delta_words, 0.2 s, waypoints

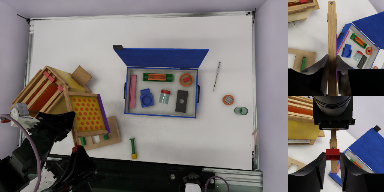R -282 548 -144, -47 6 88, 77 -46 44, 25. L -329 578 -30, -3 66 75, 77 -46 44, 14. Camera 896, -13 99 5, 99 13 0

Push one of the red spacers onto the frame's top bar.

R left 1 down 3 away 6 tipaway 0 close 25 L right 0 close 14
